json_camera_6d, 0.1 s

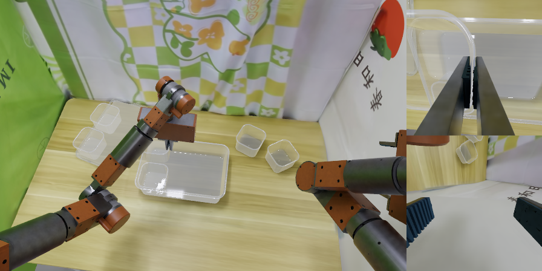R 373 66 634, 6 -4 100, 9 -99 -5, 88. L -106 31 978, -5 51 86, 99 13 -1, 2. Camera 953, 0 -52 -85
{"right": {"position": [0.373, 0.066, 0.634], "rotation": [-0.993, -0.097, 0.060, 0.094, -0.994, -0.050], "gripper": 0.088}, "left": {"position": [-0.106, 0.031, 0.978], "rotation": [0.119, -0.847, 0.518, 0.991, 0.131, -0.015], "gripper": 0.002}}

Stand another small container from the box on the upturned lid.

{"right": {"position": [0.373, 0.066, 0.634], "rotation": [-0.994, -0.097, 0.059, 0.094, -0.994, -0.050], "gripper": 0.088}, "left": {"position": [-0.106, 0.023, 0.966], "rotation": [0.119, -0.848, 0.516, 0.992, 0.128, -0.018], "gripper": 0.000}}
